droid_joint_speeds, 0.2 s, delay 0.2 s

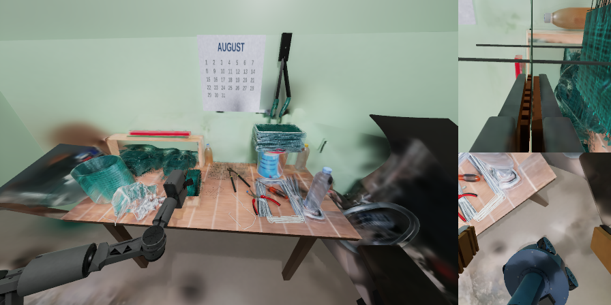R joints 83 16 -105 -61 -129 -100, 277 -493 423, 40 0 -92, -58 -78 -25, 68. L joints 20 62 -91 34 67 -14, 627 213 206, 100 -2 -1, -1 0 -100, 1. Base. Camera 139 0 604, 86 0 -51, 0 -100 0

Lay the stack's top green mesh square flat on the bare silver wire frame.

[0.00, 0.00, 0.00, 0.00, 0.00, 0.00, 0.00, -0.43, -0.04, -0.21, -0.49, 0.08, 0.24, 1.00, 0.000, 0.000, 0.00]
